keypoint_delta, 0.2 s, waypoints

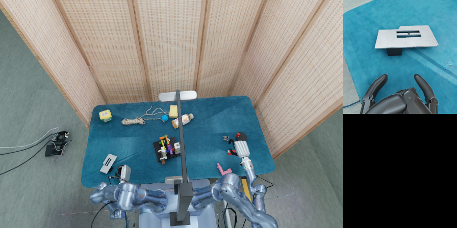R 371 1213 522, -73 60 32, -5 -52 85, 27, tips -31 99 111, -51 119 134, -52 87 95, -55 85 65, -70 83 53. L -385 1361 411, -58 76 28, 44 0 90, 45, tips 24 96 122, 45 129 140, 38 76 82, 48 74 63, 62 70 51. Camera 1406, -1 84 54, 100 1 0

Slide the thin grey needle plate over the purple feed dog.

R500500500501502496500497504t500500500i500499500 L485508500508503506499503496t500500500i500499500l500500500
